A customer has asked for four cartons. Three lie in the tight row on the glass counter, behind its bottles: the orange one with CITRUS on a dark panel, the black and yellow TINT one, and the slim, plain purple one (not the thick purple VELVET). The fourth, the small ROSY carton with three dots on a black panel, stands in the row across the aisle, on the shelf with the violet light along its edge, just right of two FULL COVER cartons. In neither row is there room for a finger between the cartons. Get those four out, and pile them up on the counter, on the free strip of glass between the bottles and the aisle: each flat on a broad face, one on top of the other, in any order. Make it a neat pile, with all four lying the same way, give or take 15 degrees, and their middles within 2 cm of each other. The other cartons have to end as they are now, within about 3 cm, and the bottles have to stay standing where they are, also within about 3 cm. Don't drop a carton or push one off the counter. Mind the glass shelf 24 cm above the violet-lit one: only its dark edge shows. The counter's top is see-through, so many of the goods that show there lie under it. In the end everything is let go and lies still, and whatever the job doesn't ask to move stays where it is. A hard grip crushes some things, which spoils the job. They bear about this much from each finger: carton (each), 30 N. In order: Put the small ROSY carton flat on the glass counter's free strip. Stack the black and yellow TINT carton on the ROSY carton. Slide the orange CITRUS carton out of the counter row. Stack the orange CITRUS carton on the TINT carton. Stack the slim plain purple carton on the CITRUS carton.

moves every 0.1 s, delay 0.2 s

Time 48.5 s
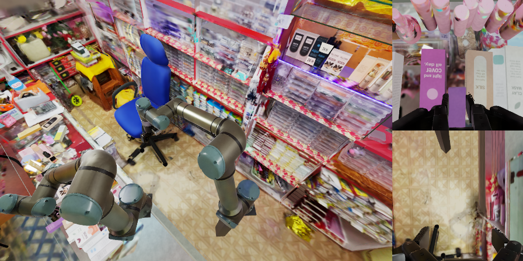C552 R442753422503600497431500427087 L326780318511599512572500431033

L477500478494501506505
L484500485496501504500
L493500494
L497500498
hold
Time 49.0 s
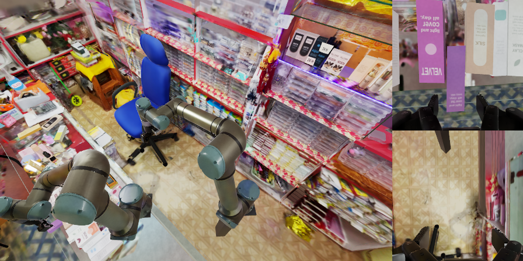C552 R442753422503600497431500427087 L314780307501600501571500429057

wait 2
L500505500
L500509500
L500522500499501500500
L500531501499502500500
L500538501
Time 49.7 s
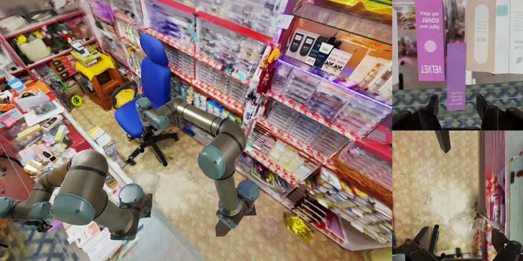C552 R442753422503600497431500427087 L314782306500600500570500429057

L501538501
L501529500
L501520500
L500509500
L501505500
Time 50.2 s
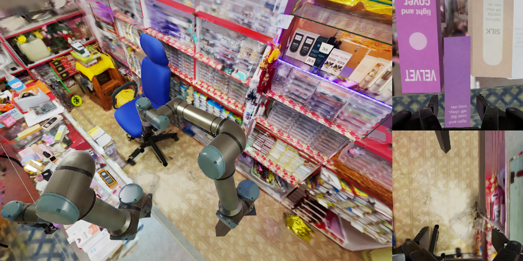C552 R442753422503600497431500427087 L314797306500600500569500428057

L501501500500500500477
L501501500500500500477
L501501500500500500478
L501500500500500500494
hold
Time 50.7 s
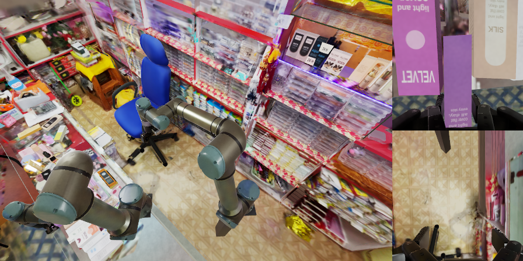C552 R442753422503600497431500427087 L314798306500600500569500428038

hold
L501495500
L501489500
L500474500
L499463500
L500445501
L501436502500501500500
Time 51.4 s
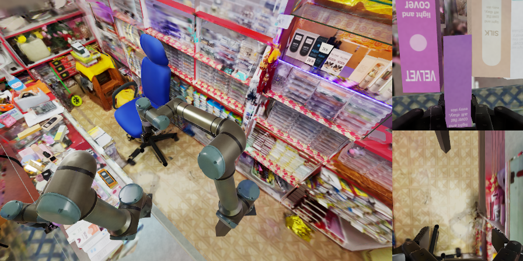C552 R442753422503600497431500427087 L314793306500600500569499428035

L506434510500505500500
L511441518500509500500
L521459532500515500500
L526472540500518501500
L534489549500528500500
